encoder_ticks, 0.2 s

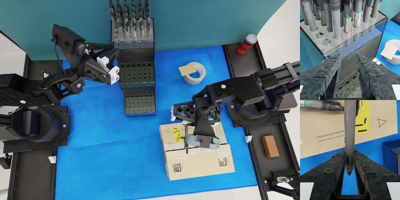R joints 7 -9 20 9 67 -74, -71 -125 184, -19 17 -97, 21 97 12, 8. L joints 0 -22 27 69 48 -81, 144 94 365, 69 -65 -32, -67 -74 3, 17. Camera -146 18 779, 29 -3 -96, -11 -99 0
2129,1944,2274,2151,2815,1207,8,2048,1794,2351,2829,2589,1131,17

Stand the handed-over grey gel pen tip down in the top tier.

2116,1912,2262,2124,2767,1321,0,1994,1826,2335,2877,2635,1058,16
